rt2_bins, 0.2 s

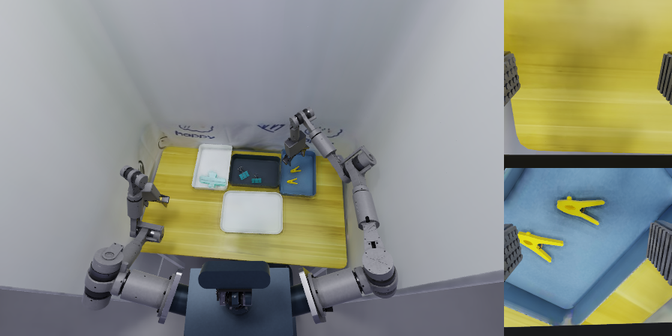R 609 -251 126, 4 -15 -99, 57 -81 14, 77. L 376 422 117, -2 -2 -100, -4 -100 2, 81. Camera -81 -48 1289, 49 2 -87, 0 -100 -2

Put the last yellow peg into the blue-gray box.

0 128 130 135 127 130 128 0 128 128 128 128 128 128 0
